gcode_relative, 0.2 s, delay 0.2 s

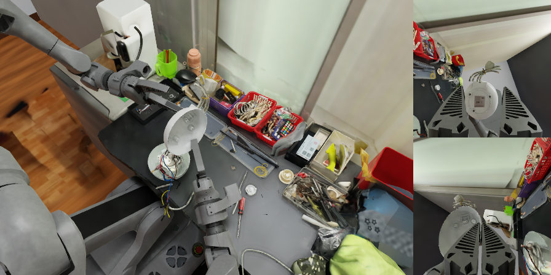R 412 -120 221, 50 82 29, 23 19 -95, 4. L 442 -2 305, 24 -96 17, -30 9 95, 111. Camera 93 -467 955, 41 38 -83, 69 -72 1

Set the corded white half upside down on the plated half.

T1 G91 G1 X-0.7 Y3.9 Z1.7 A1.4 B0.1 C-0.1 S0.0
T2 G91 G1 X0.6 Y-0.3 Z1.2 A0.0 B0.0 C0.0 S112.4
